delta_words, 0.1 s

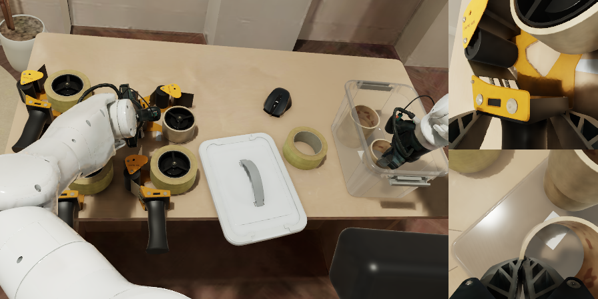R 547 793 573, -20 97 15, 62 0 78, 4. L -87 823 669, 14 73 67, 22 64 -74, 53. Camera 853, 14 81 57, 99 -17 0

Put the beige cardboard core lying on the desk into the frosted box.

R down 6 away 1 tipaway 0 close 4 L right 0
